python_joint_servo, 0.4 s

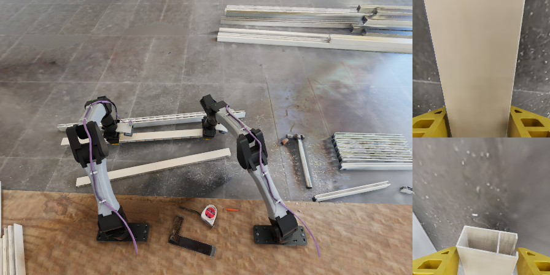R joints 29 152 140 -61 -8 113, 490 -8 31, 18 27 -94, -97 -10 -22, 42. L joints 16 137 115 -68 -1 101, 445 445 34, 0 1 -100, -99 -10 -1, 40. Camera -156 -41 910, 57 3 -82, 2 -100 -2
right.servo_j([0.504, 2.648, 2.440, -1.061, -0.148, 1.973])
right.gripper.move(0.042)
left.servo_j([0.284, 2.386, 2.015, -1.192, -0.014, 1.756])
left.gripper.move(0.040)

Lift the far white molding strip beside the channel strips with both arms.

right.servo_j([0.465, 2.655, 2.442, -1.043, -0.157, 1.891])
right.gripper.move(0.000)
left.servo_j([0.251, 2.327, 1.890, -1.098, -0.001, 1.687])
left.gripper.move(0.000)
